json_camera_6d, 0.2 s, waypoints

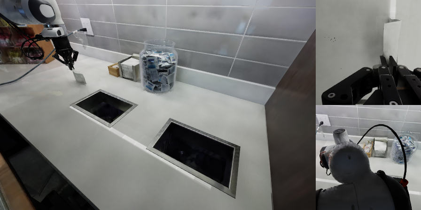R -512 -222 758, -1 81 59, 57 -48 67, 9. Camera 403, 2 -79 -61
{"arm": {"position": [-0.512, -0.222, 0.758], "rotation": [-0.822, -0.341, 0.456, 0.570, -0.479, 0.668], "gripper": 0.009}}

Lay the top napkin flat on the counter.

{"arm": {"position": [-0.541, -0.177, 0.751], "rotation": [-0.822, -0.360, 0.441, 0.569, -0.494, 0.658], "gripper": 0.000}}
